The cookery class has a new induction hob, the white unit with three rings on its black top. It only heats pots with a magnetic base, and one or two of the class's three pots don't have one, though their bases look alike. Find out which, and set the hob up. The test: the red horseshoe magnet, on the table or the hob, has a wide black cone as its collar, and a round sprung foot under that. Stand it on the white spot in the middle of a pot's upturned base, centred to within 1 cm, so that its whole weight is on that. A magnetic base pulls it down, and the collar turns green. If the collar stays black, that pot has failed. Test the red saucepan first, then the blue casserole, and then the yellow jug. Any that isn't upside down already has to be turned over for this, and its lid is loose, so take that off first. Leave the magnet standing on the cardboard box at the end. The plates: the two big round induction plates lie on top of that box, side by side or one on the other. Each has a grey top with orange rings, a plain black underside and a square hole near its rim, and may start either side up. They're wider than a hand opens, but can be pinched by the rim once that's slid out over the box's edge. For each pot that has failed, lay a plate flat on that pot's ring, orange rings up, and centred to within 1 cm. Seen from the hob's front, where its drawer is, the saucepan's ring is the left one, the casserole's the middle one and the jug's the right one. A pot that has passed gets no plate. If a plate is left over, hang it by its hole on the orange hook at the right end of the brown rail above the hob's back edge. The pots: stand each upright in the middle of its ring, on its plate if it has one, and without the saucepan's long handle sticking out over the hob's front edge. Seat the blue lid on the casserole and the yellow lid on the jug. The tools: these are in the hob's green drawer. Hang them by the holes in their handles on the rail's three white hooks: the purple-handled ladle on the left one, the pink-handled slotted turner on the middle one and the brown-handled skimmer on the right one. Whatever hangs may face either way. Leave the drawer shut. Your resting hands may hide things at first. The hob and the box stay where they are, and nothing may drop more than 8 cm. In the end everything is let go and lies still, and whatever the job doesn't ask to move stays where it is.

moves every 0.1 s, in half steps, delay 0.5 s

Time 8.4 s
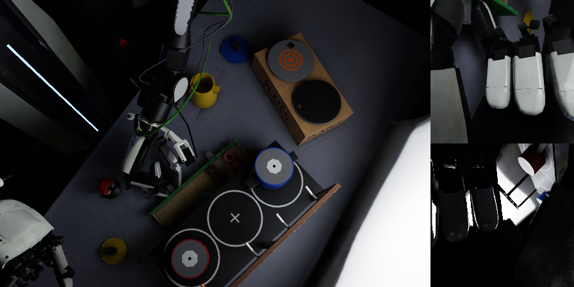C574 R427656237531594486416534541095 L476700280530590467425501434013

L468504536511500510491
L481502517505500507527
L491502509504500503527
L493504507502500502518
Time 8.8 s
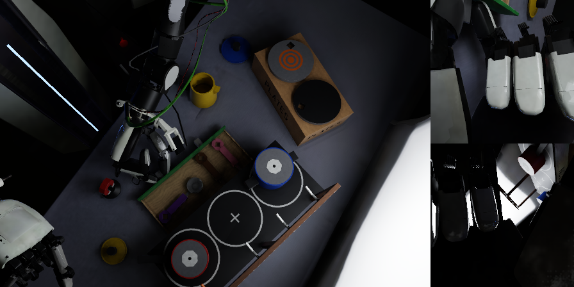C574 R427656237531594486416534541095 L468700289523594475425500434013

L500502502500500500512
L504502503500500498508
L504500501500500498506
L504498501500500498505
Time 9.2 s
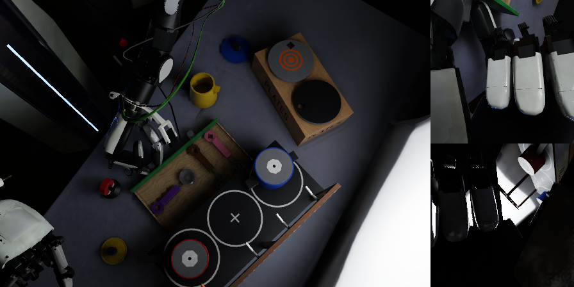C574 R427656237531594486416534541095 L464700294518596479425500434018

L504498501
L504500501
L504484503
L501466504
